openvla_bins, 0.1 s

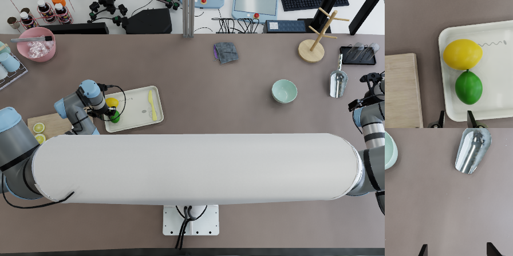R 785 -93 1519, -6 32 94, 98 -16 12, 88. L -434 -55 1602, -2 34 94, 99 -10 6, 38. Camera 1591, 1 -35 -94

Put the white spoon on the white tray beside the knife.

128 128 128 128 128 128 255 107 132 127 128 129 130 110
